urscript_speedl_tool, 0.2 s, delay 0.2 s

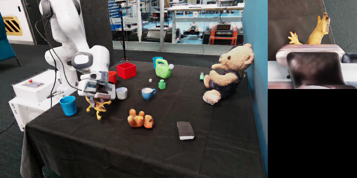R -202 458 736, -10 80 -58, -61 -52 -60, 24. Camera 542, -3 46 89, 100 7 0

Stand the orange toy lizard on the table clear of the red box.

speedl(in_tool([0.000, 0.000, 0.000, 0.00, 0.00, 0.00]), a=5)
rq_move(212)
